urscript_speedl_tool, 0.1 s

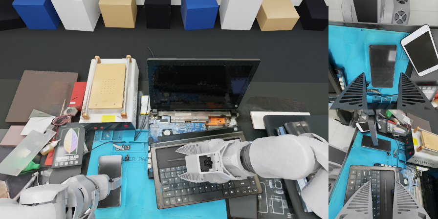R 51 621 162, -49 85 19, -11 -27 96, 60. L -192 694 122, 0 95 32, -100 3 -8, 90. Camera 752, 0 88 48, 100 0 0

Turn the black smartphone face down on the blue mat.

speedl(in_tool([0.000, 0.000, 0.000, 0.00, 0.00, 0.00]), a=5) # right
rq_move(123) # right
speedl(in_tool([0.020, -0.003, 0.051, 0.00, 0.00, 0.00]), a=5) # left
rq_move(61) # left
